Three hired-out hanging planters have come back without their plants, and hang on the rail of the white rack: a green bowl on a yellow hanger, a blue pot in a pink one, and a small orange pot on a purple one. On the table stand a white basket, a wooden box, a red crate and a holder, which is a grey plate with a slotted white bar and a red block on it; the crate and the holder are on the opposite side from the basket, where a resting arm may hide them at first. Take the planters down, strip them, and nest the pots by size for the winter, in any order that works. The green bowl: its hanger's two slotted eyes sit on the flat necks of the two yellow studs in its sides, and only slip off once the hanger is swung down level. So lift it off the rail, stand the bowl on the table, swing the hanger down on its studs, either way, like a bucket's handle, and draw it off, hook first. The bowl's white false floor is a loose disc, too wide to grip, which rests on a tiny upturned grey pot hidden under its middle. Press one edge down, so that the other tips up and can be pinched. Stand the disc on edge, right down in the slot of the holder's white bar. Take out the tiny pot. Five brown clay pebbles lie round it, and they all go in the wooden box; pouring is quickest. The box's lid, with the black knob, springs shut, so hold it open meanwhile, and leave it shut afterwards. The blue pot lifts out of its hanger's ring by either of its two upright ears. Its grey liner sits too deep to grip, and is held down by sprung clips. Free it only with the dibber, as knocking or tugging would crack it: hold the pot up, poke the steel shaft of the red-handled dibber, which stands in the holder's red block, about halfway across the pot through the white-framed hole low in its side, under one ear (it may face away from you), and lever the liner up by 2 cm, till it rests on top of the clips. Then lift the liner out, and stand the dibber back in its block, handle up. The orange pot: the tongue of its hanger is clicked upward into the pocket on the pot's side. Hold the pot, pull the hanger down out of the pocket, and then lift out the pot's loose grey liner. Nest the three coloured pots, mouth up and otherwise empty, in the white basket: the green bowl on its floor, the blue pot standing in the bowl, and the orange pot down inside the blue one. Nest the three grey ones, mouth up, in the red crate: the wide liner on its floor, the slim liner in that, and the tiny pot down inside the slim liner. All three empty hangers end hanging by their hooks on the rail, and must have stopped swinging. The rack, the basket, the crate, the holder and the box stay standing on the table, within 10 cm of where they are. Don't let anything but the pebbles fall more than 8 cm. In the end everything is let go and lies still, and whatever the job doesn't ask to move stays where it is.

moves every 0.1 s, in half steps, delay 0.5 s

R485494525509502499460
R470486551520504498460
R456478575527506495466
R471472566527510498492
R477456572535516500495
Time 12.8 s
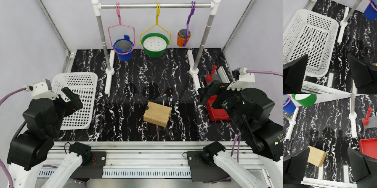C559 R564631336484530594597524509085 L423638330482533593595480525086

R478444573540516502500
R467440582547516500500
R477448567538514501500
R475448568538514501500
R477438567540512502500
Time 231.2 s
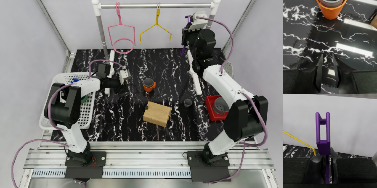C559 R550618419487488598599498513009 L475700380575561526533499406021

R501446486512500505492 L431460506501484530500
R499444487512500505492 L444460508502488522500
R497452488512498505492 L453458511504492519500
R497462488509498504492 L461458516507492512500
R498476489506498503492 L467460515508494509500
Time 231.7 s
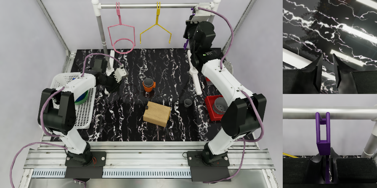C559 R554616420500489599600499500009 L460696379551580532545506411021

R501480490506498503492 L474462515507496508500
R501480490506498503492 L476458519509496507500
R502482492 L477456520510496506500
R501488495 L479458519510496506500
L484462516509496504500
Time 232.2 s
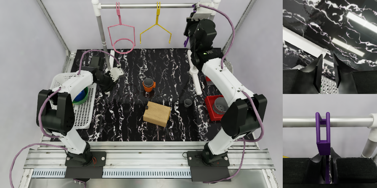C559 R554612420500486599600500500009 L452695378539587531549509413021

R499506503 L491462519510498501500
R499512505 L496462521512500500500
R500514504 L496462521512500497500
R500514504 L499464522512500497500
R500514504 L499464522512500497500
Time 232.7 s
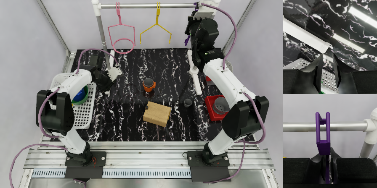C559 R554608419500483599600501500009 L448694377534589530551510414021

R498514504 L500466519512500497500
R498512504 L501476513508500498500
R498510504 L501488506
R499508503
R499508503 L502504499
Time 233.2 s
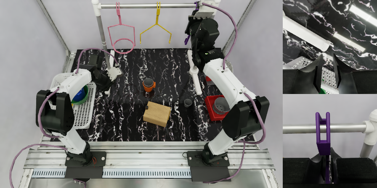C559 R554607419500482598600502500009 L448692378533589532551512415021

R498508504 L502506499
R499506503 L502506499
R499504503 L502506499
R499504503 L502506499
R499504503 L502506499
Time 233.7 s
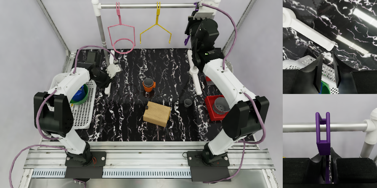C559 R554608419500483599600501500009 L447688380533587536551515415021

R499504503 L502506499
R499504503 L502506499
R499504503 L502506499
R499504503 L502506499
R501504502 L502506499
R499504503 L502506499
L502504499
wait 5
R502498511
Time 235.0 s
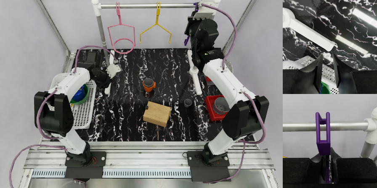C559 R554609419500483599600501500009 L448689380534587535551514415021

R501498525
R501498537
R499492542
R504492535
R507494531
R506504526
R505508525
R506514522
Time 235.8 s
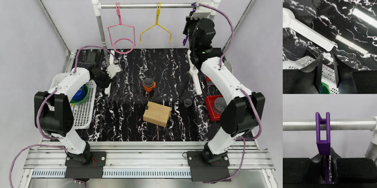C559 R552612424499485599600501501009 L448689380534587535551514415021

R505512516
R504514514
R504514514
R505510513
R505508513
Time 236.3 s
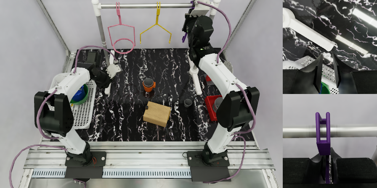C559 R553611428499483599600501501009 L448689380534587535551514415021

R504506511
R505506509
R504504507
R504504507
R504504507
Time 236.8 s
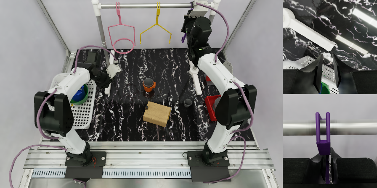C559 R553614430499483599600501501009 L448689380534587535551514415021

R506504506
R505504504
R504502502
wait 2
R503500501497502499522
R502500499497502499522
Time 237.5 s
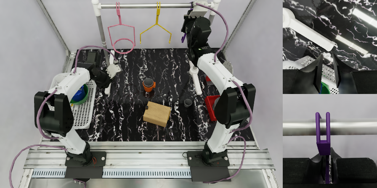C559 R553615431499483599600501501009 L448689380534587535551514415021

R502500499497502499519
R501496497
R500490496
R498488497
R498488497
R498488497
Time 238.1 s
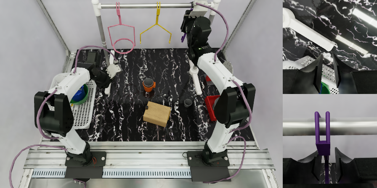C559 R553616432499485599600501501029 L448689380534587535551514415021

R501492497
R499500468
R498506438
R499512412500500500500
R491506398495498499540
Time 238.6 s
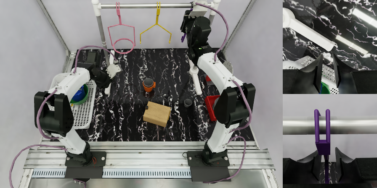C559 R553616432499485599600501501029 L448689380534587535551514415021

R481494397495494499540
R477502407489492497540
R474536413476492495514
R473564419465492493509
R471578424462492490500
